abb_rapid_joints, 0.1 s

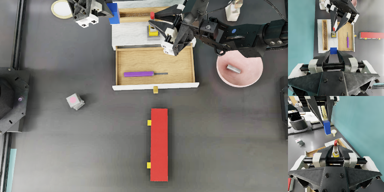R joints -25 14 39 0 -37 0, 212 -5 142, 40 88 -26, 91 -42 0, 11. L joints 39 -4 22 -23 49 47, 211 111 188, 3 -50 -87, -100 -6 0, 25. Camera -164 -9 804, 23 4 -97, 3 -100 -4
T_ROB_R: MoveAbsJ [-24.6,13.8,38.8,0.1,-37.1,0.4], vmax, fine, tool0;
T_ROB_R: g_MoveTo 11.4;
T_ROB_L: MoveAbsJ [38.9,-3.7,21.9,-22.5,49.1,47.3], vmax, fine, tool0;
T_ROB_L: g_MoveTo 25.4;

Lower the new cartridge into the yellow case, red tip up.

T_ROB_R: MoveAbsJ [-24.6,14.5,38.9,0.2,-37.8,0.3], vmax, fine, tool0;
T_ROB_R: g_MoveTo 0.0;
T_ROB_L: g_MoveTo 14.9;
